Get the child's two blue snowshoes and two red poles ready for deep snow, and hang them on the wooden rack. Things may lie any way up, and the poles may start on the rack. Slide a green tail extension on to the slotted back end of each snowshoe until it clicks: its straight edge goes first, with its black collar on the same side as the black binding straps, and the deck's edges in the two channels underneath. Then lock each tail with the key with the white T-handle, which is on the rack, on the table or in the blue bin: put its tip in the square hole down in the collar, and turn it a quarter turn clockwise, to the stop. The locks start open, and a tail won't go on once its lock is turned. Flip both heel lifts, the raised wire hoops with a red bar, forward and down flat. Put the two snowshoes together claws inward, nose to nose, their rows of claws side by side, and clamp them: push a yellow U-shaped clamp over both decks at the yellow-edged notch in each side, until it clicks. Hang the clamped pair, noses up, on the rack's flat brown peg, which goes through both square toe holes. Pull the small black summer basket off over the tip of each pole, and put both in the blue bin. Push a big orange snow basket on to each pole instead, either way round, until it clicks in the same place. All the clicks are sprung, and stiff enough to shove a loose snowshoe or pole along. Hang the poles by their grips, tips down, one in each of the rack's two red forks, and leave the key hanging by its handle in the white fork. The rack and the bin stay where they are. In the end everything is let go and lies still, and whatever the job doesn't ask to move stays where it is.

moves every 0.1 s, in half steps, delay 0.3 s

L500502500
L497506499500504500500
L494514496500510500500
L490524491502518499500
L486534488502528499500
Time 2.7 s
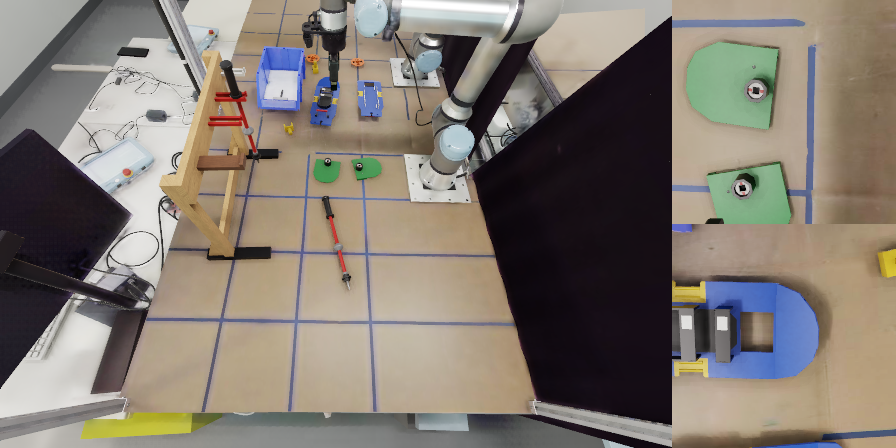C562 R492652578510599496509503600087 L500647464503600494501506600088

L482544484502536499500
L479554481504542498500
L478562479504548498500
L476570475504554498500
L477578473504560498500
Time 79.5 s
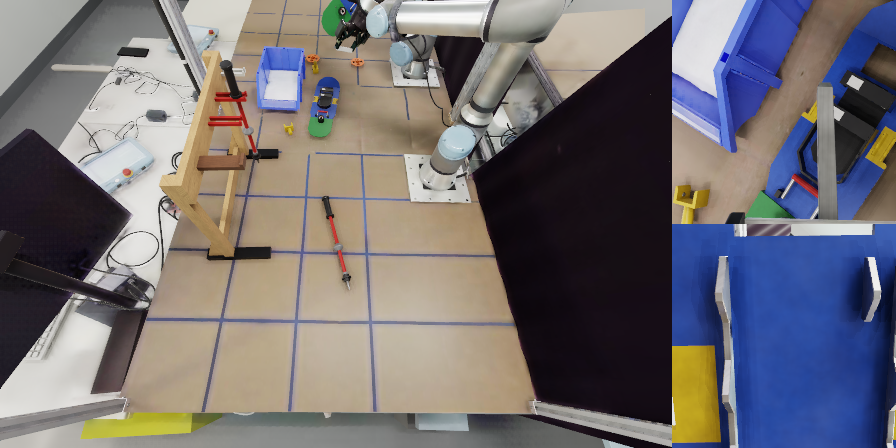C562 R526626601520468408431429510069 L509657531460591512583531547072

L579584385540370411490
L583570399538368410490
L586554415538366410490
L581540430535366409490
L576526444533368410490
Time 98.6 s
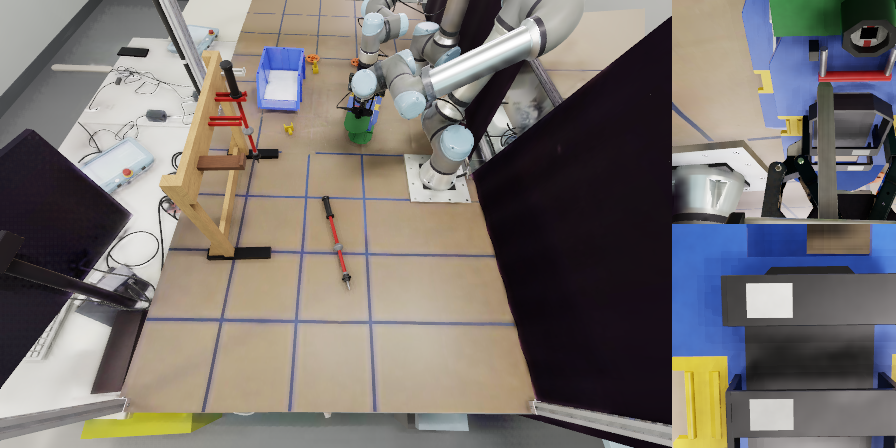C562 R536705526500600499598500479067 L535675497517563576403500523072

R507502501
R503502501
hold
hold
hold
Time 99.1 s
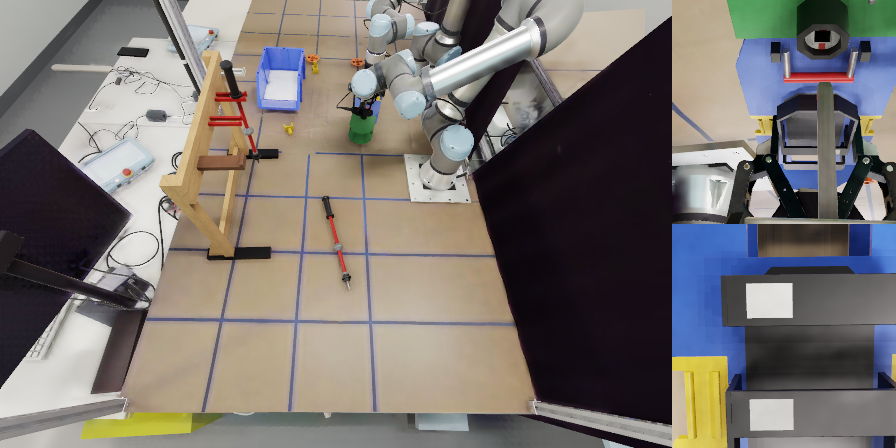C562 R541705526500600499598500478067 L535675497517563576403500523072

hold
R498504501
R498508501
R498514501
R499516503
R499520503
R499520503
R500518500
R500518500
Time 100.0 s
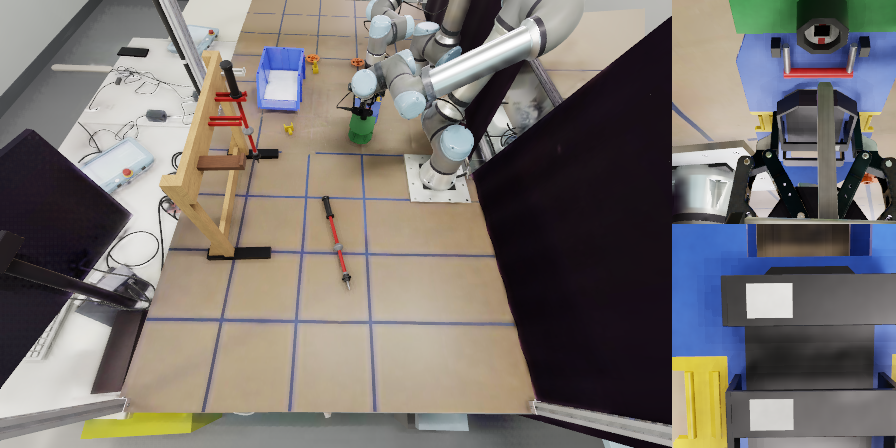C562 R541707526499600499598500478067 L535675497517563576403500523072

R500516500
R500516500
R500514500
R501514502
R501512502
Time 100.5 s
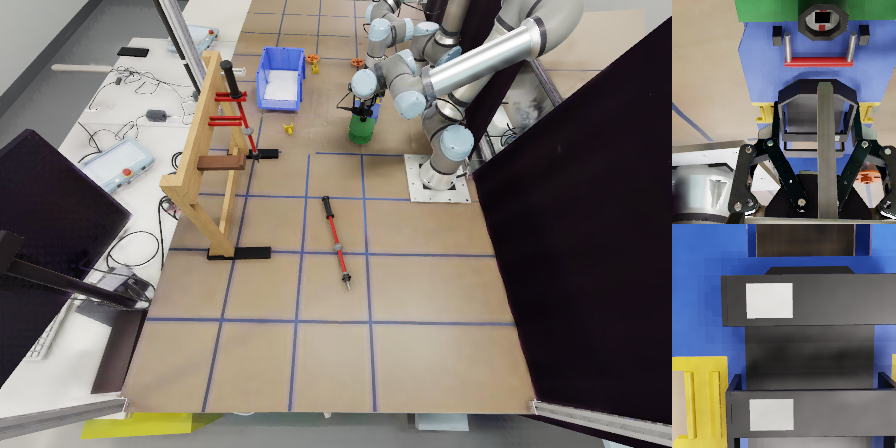C562 R541709526499600499598500478067 L535675497517563576403500523072

R501512502
R500510500
R500510500
R500510500
R500510500
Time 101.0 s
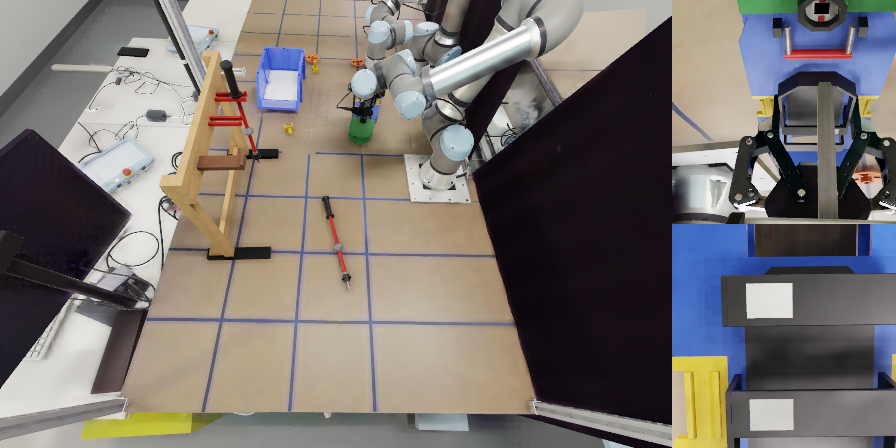C562 R541711526499600499598500478067 L535675497517563576403500523072

R501510502
R501508502
R501508502
R500508500
R500510500
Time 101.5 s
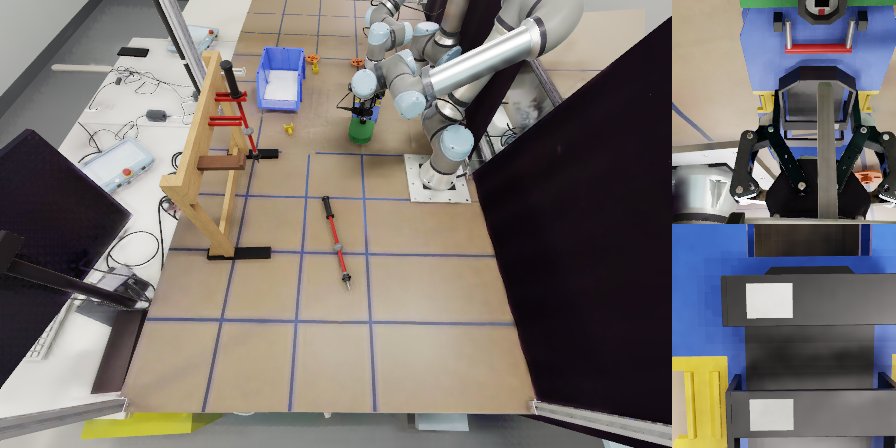C562 R541713526499600499598500478067 L535675497517563576403500523072

R500508500
R500506500
R500504500
hold
hold
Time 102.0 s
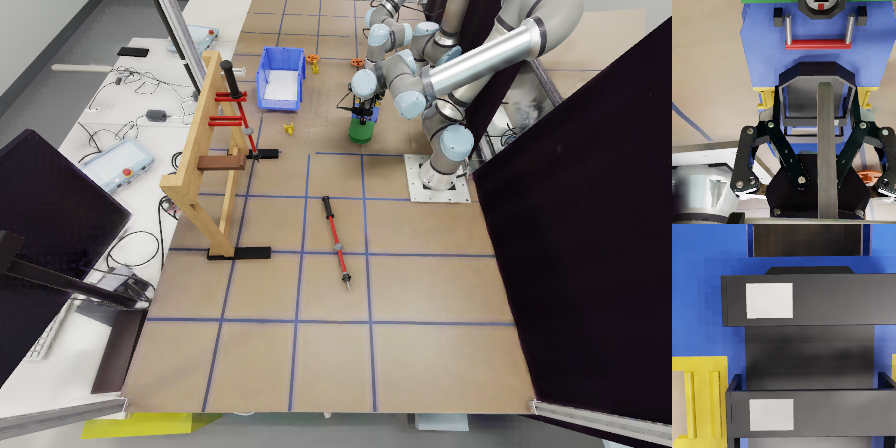C562 R541714526499600499598500478067 L535675497517563576403500523072

L499512498
L498524496502500499490
L498536494
L497544493
L497546493
L499548492502498499490
L498548490
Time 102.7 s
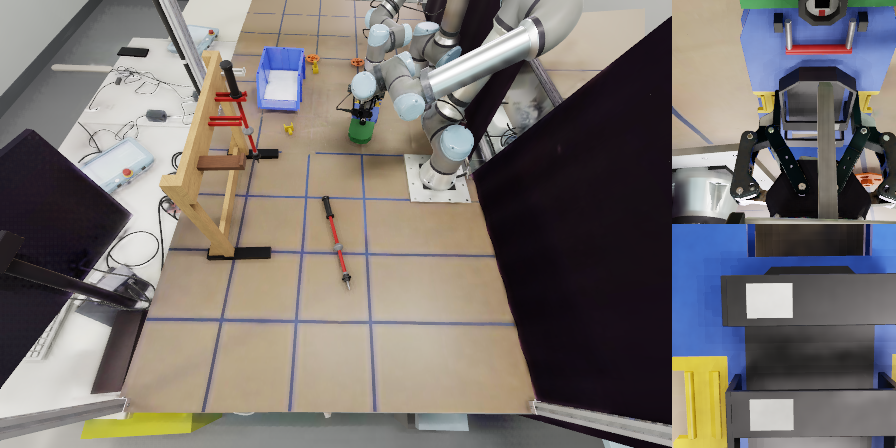C562 R540714526499600499598501478067 L535677496518563576403500523072

L498548490
L499548492504500498490
L499550494
L498538496
L500530500
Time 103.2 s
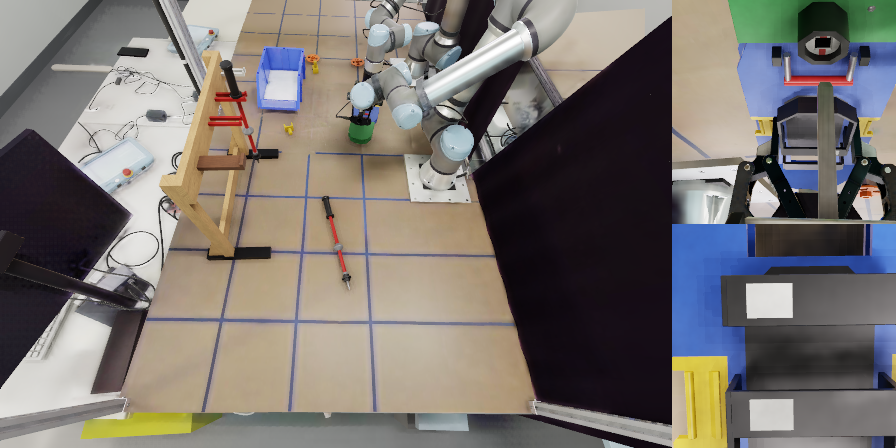C562 R540714526499600499598501478067 L534684495517562577402500522072

L500520504
L501514508
L502512510
L503510512
L503510512
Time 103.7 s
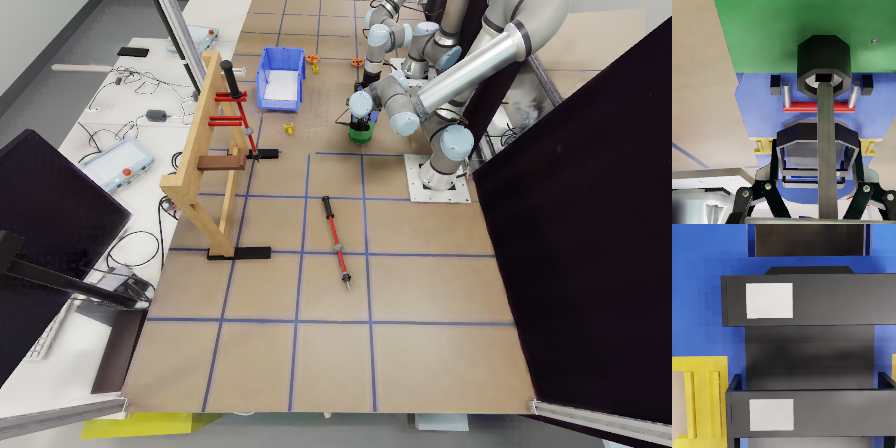C562 R540714526499600499598501478067 L534689495518561577403500522072

L501510508
L502512504
L500514500
L501516497
L501512497
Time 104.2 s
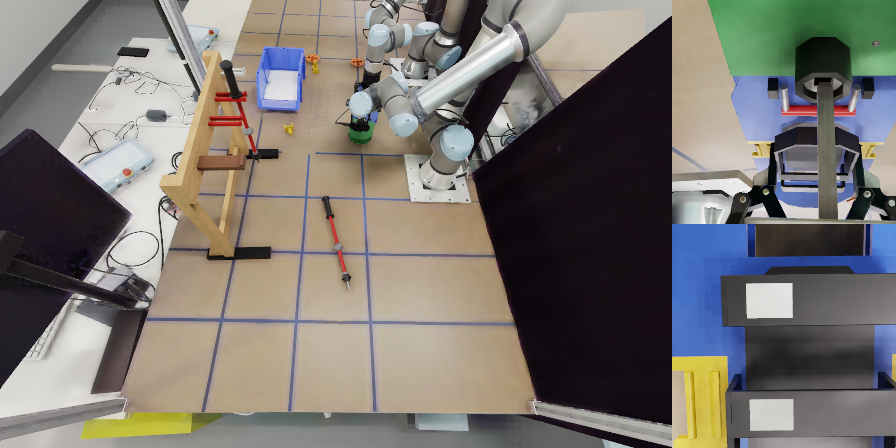C562 R540714526499600499598501478067 L534691496518561577403500522072

L501508497
L501506497500516500490
L502504499500532500490
L502502499498546501490
L502502499498558501490
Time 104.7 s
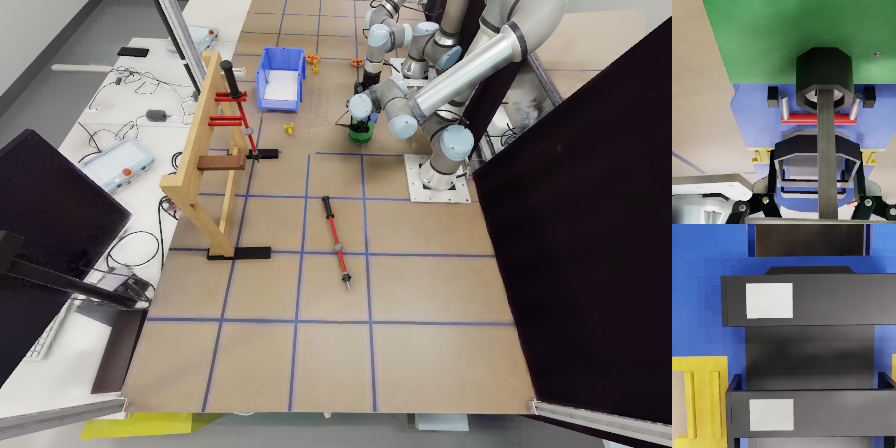C562 R540714526499600499598501478067 L535692496518561577403500523072

L504500498501562502490
L504500498501566502490
L504500498501566502490
L502500499501568502490
L501500497500568500490
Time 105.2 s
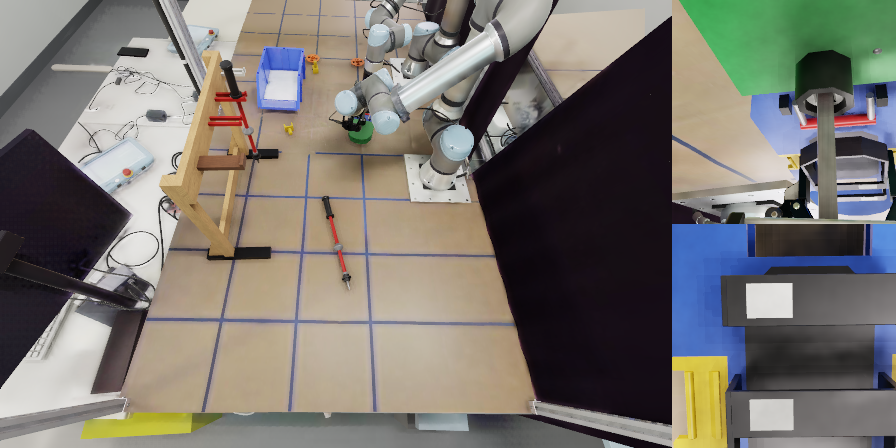C562 R540714526499600499598501478067 L535693496535561571410500544072

L501500497500568500490
L501500497500568500490
L501500497500568500490
L501500497501566502490
L501500497501566502490
